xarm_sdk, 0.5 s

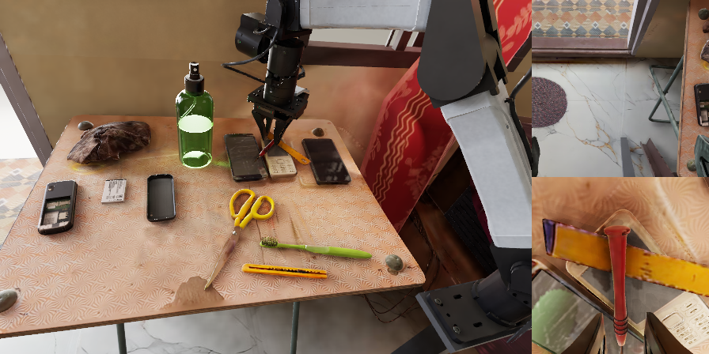R 394 -152 49, -1 -1 -100, -68 -73 2, 26. L 272 446 309, 46 0 -89, 2 -100 1, 98. Camera -84 33 402, 68 -27 -68, -24 -96 14
right.set_servo_cartesian([394.1, -152.5, 48.6, 179.1, 0.3, -43.1])
right.set_gripper_position(227)
left.set_servo_cartesian([272.0, 445.9, 308.6, 179.1, -27.6, 1.4])
left.set_gripper_position(849)

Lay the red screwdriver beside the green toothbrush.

right.set_servo_cartesian([394.7, -151.8, 28.5, 179.1, 0.6, -43.0])
right.set_gripper_position(222)
left.set_gripper_position(850)
